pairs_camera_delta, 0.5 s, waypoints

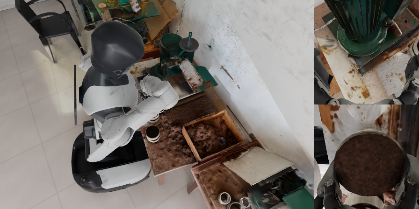R -71 -68 1461, -9 22 97, 95 -28 15, 91. L -85 -406 1434, 80 44 41, -20 84 -51, 120. Camera 1317, -1 -52 -85

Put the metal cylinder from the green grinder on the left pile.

R: position x=-3 y=+3 z=+8 rotation rx=+0.1 ry=-0.5 rz=+0.5 grip=-40
